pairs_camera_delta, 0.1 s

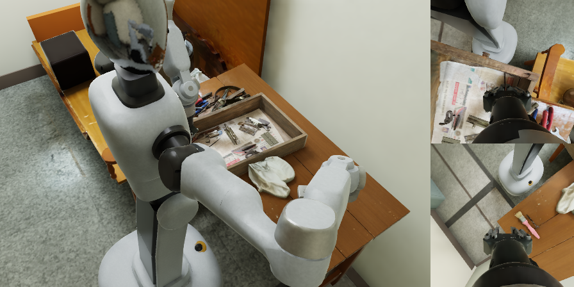R 301 306 1045, -1 76 65, 10 -64 76, 39. L -110 1 1464, 0 65 76, -74 -51 43, 5. Camera 1130, 0 -65 -76

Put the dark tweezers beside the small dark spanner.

R: position x=+0 y=+0 z=+0 rotation rx=+0.0 ry=-0.1 rz=+0.0 grip=+1 | L: position x=+1 y=+0 z=-1 grip=-5
